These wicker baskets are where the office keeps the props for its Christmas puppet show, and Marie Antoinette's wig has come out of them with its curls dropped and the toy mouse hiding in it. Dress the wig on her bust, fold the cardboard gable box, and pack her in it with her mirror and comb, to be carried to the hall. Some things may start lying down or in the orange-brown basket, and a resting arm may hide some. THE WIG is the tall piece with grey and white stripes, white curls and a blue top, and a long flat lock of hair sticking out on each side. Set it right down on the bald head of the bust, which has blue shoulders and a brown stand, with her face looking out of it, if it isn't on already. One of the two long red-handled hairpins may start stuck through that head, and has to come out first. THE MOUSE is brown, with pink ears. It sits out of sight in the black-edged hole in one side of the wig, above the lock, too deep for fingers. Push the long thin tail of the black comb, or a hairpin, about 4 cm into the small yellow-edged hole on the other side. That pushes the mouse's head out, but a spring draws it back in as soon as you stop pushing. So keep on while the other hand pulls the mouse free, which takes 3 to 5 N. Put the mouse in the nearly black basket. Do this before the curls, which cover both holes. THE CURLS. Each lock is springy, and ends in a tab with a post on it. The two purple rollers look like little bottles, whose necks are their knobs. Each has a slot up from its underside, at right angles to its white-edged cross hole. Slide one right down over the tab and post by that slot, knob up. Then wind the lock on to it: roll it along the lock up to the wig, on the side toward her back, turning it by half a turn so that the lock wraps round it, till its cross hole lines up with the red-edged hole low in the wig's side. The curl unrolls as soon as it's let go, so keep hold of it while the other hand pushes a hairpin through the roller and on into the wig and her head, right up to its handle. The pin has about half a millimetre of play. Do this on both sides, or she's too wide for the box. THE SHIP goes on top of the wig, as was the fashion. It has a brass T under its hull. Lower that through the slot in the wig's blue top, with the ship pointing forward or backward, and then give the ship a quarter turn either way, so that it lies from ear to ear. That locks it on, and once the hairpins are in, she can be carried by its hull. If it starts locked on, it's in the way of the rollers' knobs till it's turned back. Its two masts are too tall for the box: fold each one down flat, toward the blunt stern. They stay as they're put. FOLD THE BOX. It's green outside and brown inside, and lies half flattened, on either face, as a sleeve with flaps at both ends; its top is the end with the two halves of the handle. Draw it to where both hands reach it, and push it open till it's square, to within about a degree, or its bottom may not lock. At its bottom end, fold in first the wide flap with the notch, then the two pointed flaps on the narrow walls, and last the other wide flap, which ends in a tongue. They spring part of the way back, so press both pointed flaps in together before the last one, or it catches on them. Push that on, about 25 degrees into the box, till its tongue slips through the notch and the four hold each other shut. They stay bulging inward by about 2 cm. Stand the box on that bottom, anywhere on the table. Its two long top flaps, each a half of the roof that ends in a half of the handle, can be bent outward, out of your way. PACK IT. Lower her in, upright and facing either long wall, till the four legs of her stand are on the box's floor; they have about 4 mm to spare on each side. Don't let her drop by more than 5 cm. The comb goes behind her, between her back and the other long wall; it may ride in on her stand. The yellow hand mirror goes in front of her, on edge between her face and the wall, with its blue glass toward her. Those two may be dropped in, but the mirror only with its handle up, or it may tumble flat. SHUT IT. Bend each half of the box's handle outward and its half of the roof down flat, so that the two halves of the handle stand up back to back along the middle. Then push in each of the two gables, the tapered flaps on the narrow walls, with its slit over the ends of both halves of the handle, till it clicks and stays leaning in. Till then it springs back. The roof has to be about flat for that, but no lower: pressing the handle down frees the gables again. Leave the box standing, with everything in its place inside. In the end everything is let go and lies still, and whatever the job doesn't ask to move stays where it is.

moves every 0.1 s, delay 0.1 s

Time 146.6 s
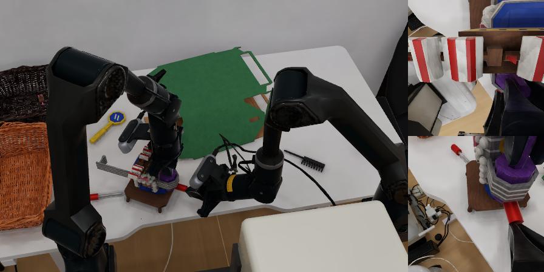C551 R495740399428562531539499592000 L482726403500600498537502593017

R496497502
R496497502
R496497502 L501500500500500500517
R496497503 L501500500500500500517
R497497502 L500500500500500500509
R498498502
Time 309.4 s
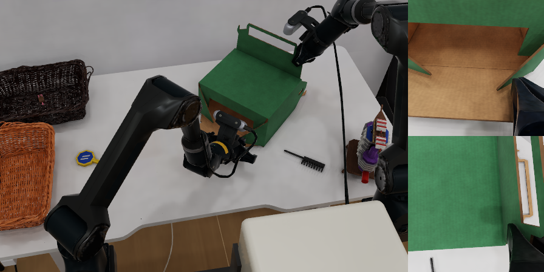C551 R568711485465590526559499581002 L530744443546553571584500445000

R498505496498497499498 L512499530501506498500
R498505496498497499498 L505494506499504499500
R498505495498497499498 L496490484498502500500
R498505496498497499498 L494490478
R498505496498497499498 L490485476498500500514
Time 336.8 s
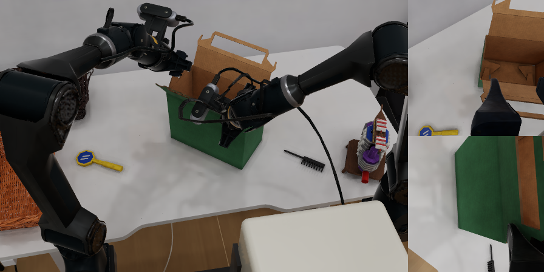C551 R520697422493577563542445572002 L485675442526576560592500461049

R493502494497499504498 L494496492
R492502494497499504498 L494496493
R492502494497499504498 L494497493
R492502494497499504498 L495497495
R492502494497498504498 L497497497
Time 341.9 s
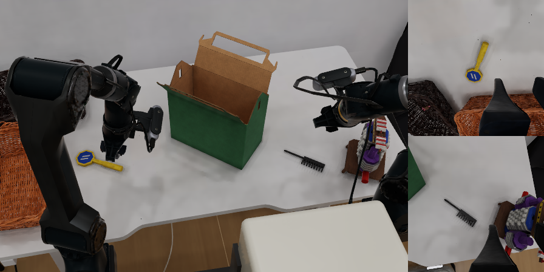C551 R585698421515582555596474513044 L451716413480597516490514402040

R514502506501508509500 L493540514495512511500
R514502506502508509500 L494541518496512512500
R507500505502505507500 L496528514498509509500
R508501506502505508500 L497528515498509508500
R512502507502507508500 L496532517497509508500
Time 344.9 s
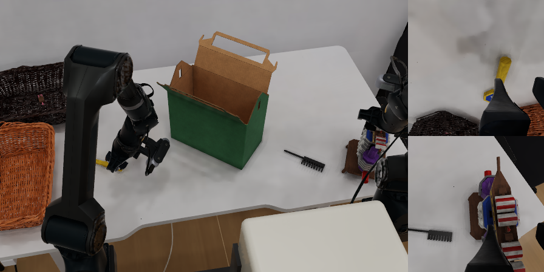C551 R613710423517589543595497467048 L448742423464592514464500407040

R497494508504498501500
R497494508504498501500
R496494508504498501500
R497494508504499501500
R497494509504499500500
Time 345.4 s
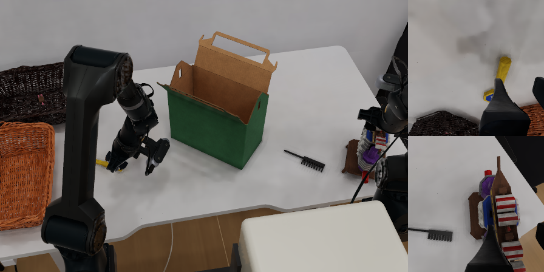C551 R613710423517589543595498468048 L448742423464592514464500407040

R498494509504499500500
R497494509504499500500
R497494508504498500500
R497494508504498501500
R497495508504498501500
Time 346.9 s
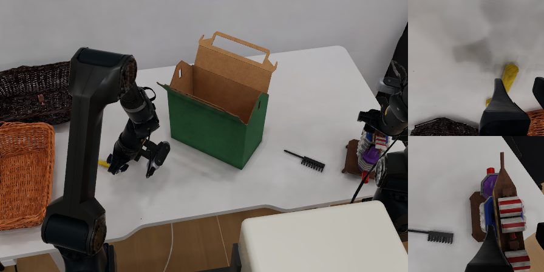C551 R613715424513590541595501468048 L447747424462592513464499407040

R499497518507499498500 L497508503
R499497518507500498500 L497507503
R499496517507500497500 L498505503
R500497517507500496500 L497506503
R501498516506500496500 L496507503
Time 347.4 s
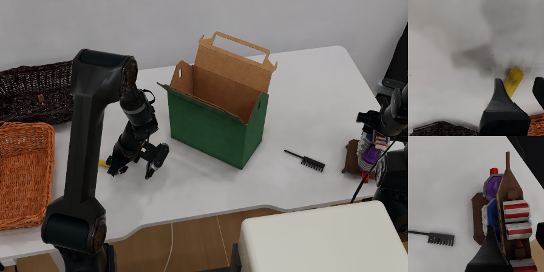C551 R613717426512590542595502469048 L446749425462592513464499407040

R503499514504501496500 L496509503
R503499513504501496500 L496508503
R502496513504500497500 L498505503
R503493514505500497500 L499503502
R502492513506499497500 L499501502
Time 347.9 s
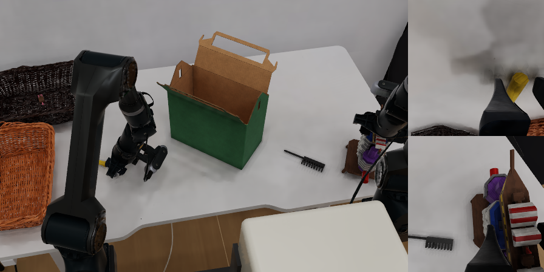C551 R613719426515590541594500467048 L445752425462592513464499407040

R502492514506499498500 L499501501
R502491514506499498460 L499501501501499498460
R502492512505499498460 L499501501501498498460
R502492512505499498460 L499501501501498498475
R502492512505499498460 L499501501501498498486
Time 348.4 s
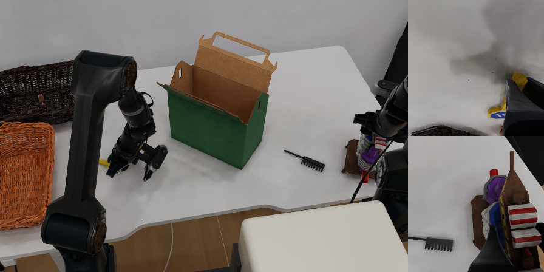C551 R613719427515590542595499467045 L445752425463592514464499407014

R501492512505499498460 L499501501501499499486
R501492512505499498490 L499501500500499499486
R502492512505499498490
R502492512505499498490
R502492512505499498490
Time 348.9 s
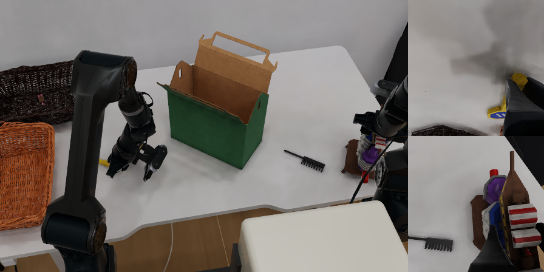C551 R613719427515590542595499468045 L445752426463592514464499407014

R501492512505499498490
R501492512505499498490
R502492512505499498490
R502492512505499498490
R502492512505499498490
R501492512505499498490
R501492512505499498490
R502492512505499498490
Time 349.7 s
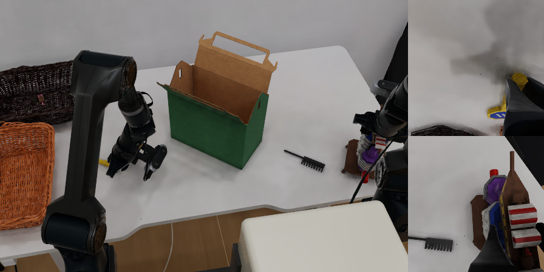C551 R613719427515589542595499468045 L445752426463592514464499407014

R502492512505499498490
R502492512505499498490
R502492512505499499490
R501492512505499499490
R501492512505499499490
R501492512505499498490
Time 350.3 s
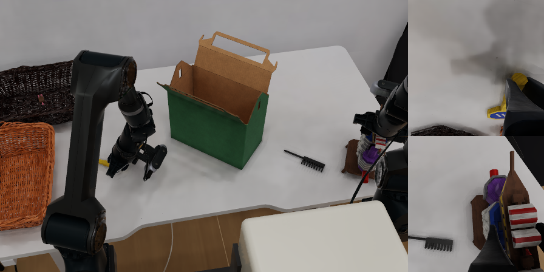C551 R613719427515589542595499468045 L445752426463592514464499407014

R501492512505499498490
R501492512505499498514 L500492500
R502492512505499498513 L500485500
R502492512505499498512 L500481500
R502492512505500498500 L500480499
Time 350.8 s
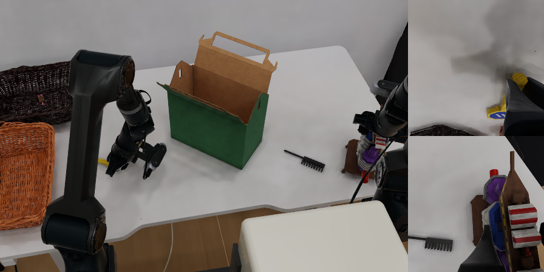C551 R613719427515589542595499468056 L445751426464592514465500406014

R501492512505500498500 L498482497
R502492512505500498500 L497484495
R502492512505499498500 L496485494
R502492512505499498500 L496486494
R502492512505499498500 L496486494
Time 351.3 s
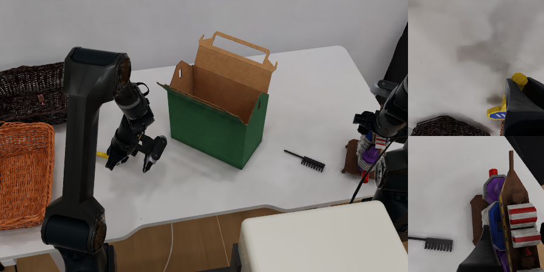C551 R613719427515590542595499467057 L446746427466593515465502406014

R502492511505499498500 L496489494
R502493510505499499500 L497492494
R502493511505499499500 L497494494
R502492511505499499500 L497495494
R502493510505500498500 L497495494
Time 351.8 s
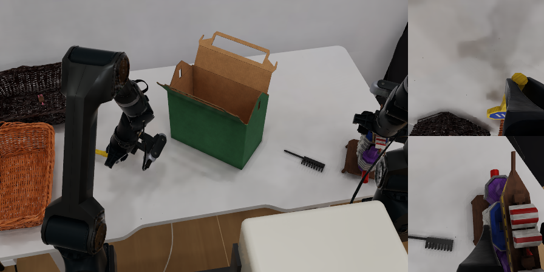C551 R613719427515589542595499468057 L446744427466593515465502406014

R502493510505500498500 L497495494
R502493510505500498500 L497495494
R502493510505500498500 L497495495
R502493509505499498500 L497495495
R502493509504499498500 L497495495
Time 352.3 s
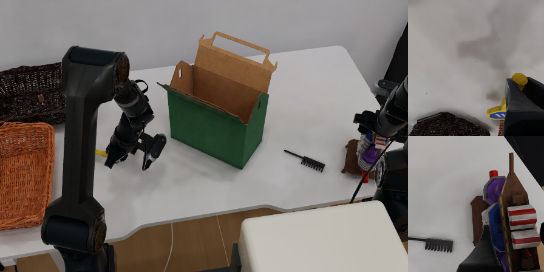C551 R613719427515589543595499468057 L446744427466593514465502406014

R502493509504499498500 L497495495
R501493509504499498500 L497495495
R501493509504500499500 L497495495
R501493509505500499500 L498496496
R501493509505499499500 L500497497
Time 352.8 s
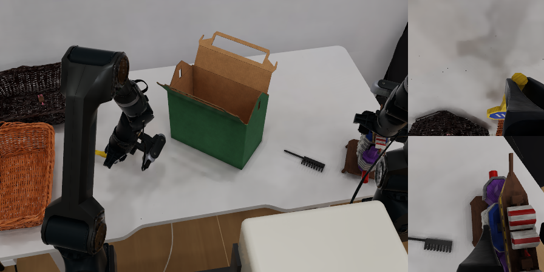C551 R613719427515589543595499468057 L445743426464592514465500406014

R500493509504499499500 L501499499
R501493509504499498500
R501494509504499498500
R501494509504500499500
R501493509505500499500
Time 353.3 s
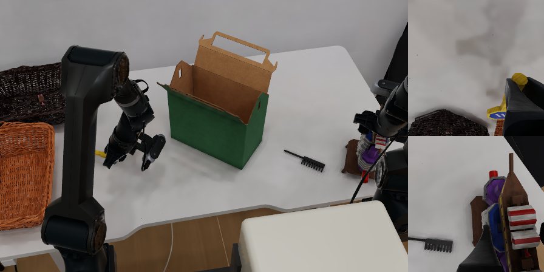C551 R613719427515589543595499468057 L445742426464592513465500406014

R501493509504499499500
R501493509504499498500
R501494509504499498500
R501494509504499498500
R501493509505500499500
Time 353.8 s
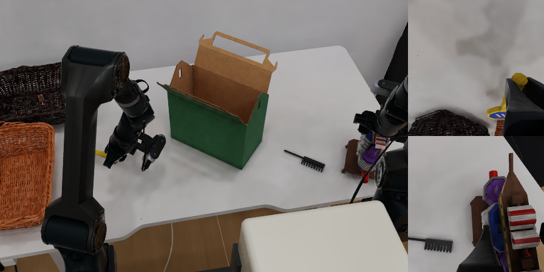C551 R613719427515589543595499468057 L445742426464592514465500406014

R501493509505499499500
R501493509504499499500
R501493509504499498500
R502494509504500498500
R501494509504500498500
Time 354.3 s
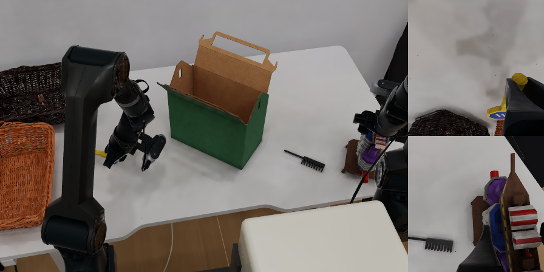C551 R613719427515589543595499468057 L445742426464592514465500406014

R501493509505500499500
R501493509505499498500
R501493509505499499500
R501493509504499498500
R501493509504499498500
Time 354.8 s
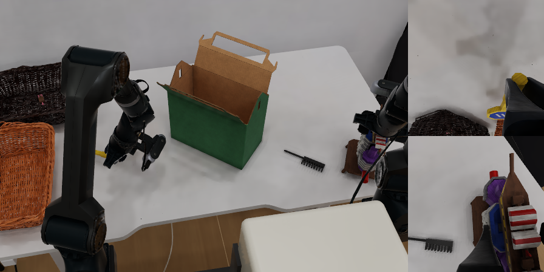C551 R613719427515589543595499468057 L445742426464592514465500406014

R502493509504499498500
R502493509504499499500
R501493509505499499500
R500493509504499499500
R501493509504500499500
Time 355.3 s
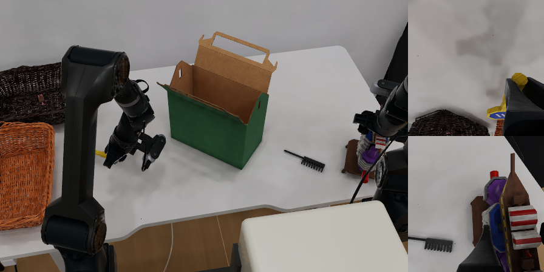C551 R613719427515589543595499469057 L445742426464592514465500406014

R502494508504500498500
R501493509504500499500
R501493509504499499500
R501493509504499499500
R501493509504499499500
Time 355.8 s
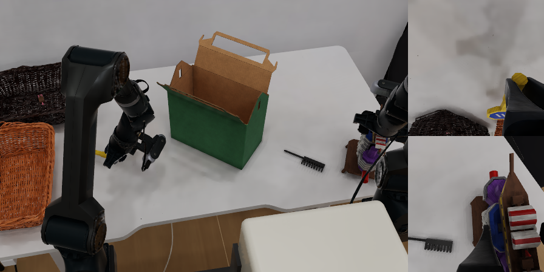C551 R613719427515589543595499468057 L445742426464592514465500406014

R501493509504500499500
R501493509504500499500
R502492510504500499500
R502491512504500499500
R502489513504500499492
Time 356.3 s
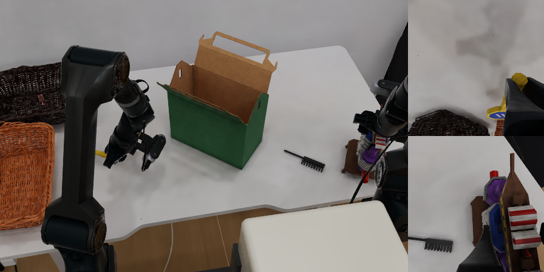C551 R613719427515589543595499469057 L445742426464592514465500406014

R503488515505500498492
R503488515505500498495
R503488514505499498500
R502489514505499499460
R501489513506499499460
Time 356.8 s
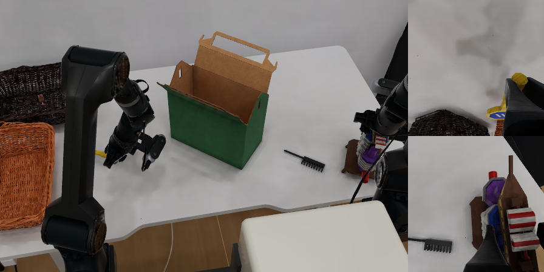C551 R613719428515590542595499468043 L445742426464592514465500406014

R502489513506500499464
R502490513506500499474
R502490512505500498474
R502490512505500498474
R502490512505499498490
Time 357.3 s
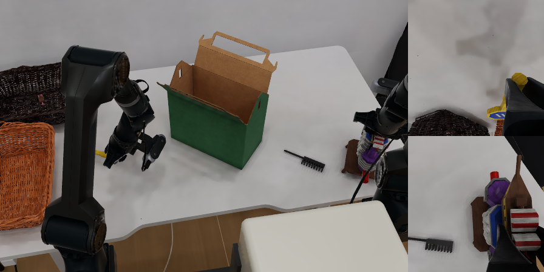C551 R613719428515590542595499468026 L445742426464592514465500406014

R502489513506499499490
R501490513506499499490
R502490512506499499490
R502490512505500498490
R503490512505500498490
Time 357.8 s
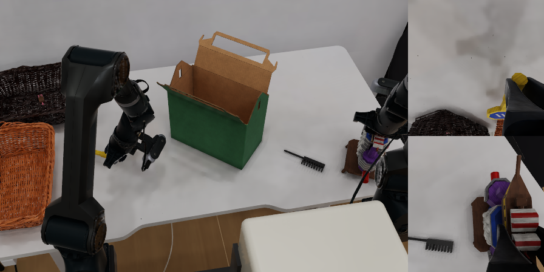C551 R613719428515590542595499469026 L445742426464592514465500406014

R502490512505500498490
R502490513506499498490
R501489513506499498490
R502489513506499499490
R502490513506500499490
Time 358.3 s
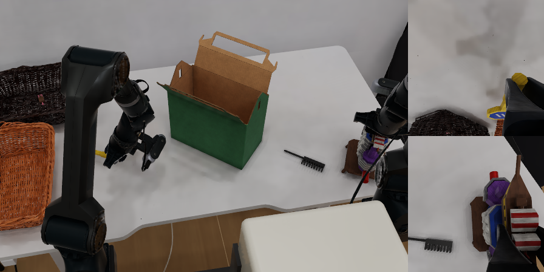C551 R613719428515590542595499468026 L445742426464592514465500406014

R501490513506500499490
R502490512505500498490
R502490512505499498490
R502490512505499498490
R501489513506499498490
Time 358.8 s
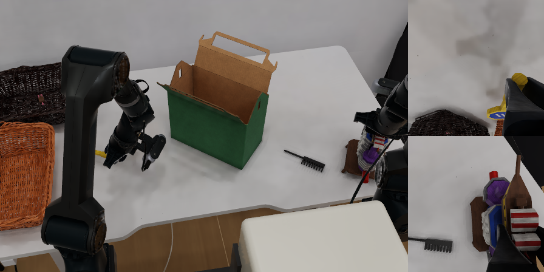C551 R613719428515590541595499468026 L445742426464592514465500406014

R501489513506499498490
R501489513506500499490
R502490513506500498490
R502490513506500498490
R502489513506499498490
R502489513506499498490
R502489513506499498490
R501490513506499498490
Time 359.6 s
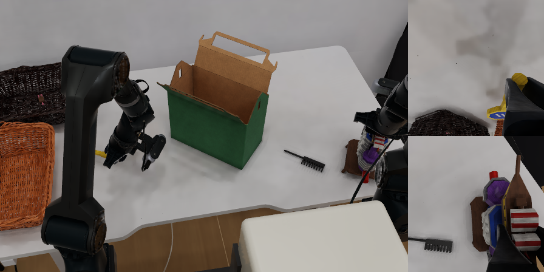C551 R613719428515590541595499468026 L445742426464592514465500406014

R501490513506499498490
R501471517508498499490
R500452521511497500490
R494445521511492499490
R491441524512490495490
R486444524513486493490
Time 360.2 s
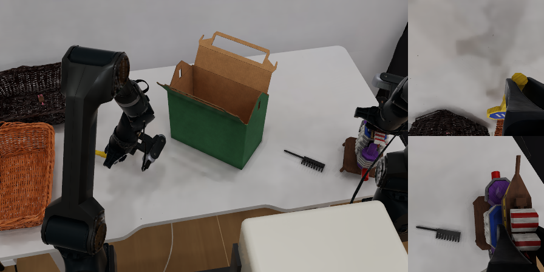C551 R610712426508591542596504473026 L445742426464592514465500406014

R481448521513482494490
R474452519513477496490
R469454518513475498490
R467453517513475498490
R467452517514475498490
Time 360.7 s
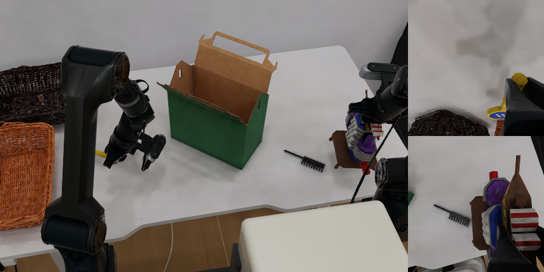C551 R601703425498590543600502500026 L445742426464592514465500406014

R468452517514475498490
R468452516514475499490
R467452516514475500490
R466452514514476500490
R465452514513476501490
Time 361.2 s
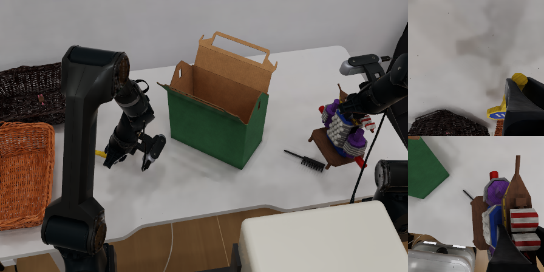C551 R588694422482590540593503536026 L445742426464592514465500406014

R465452513513476501490
R464452512513476501490
R463452511513476502490
R463452510513477503490
R463452509512477503490
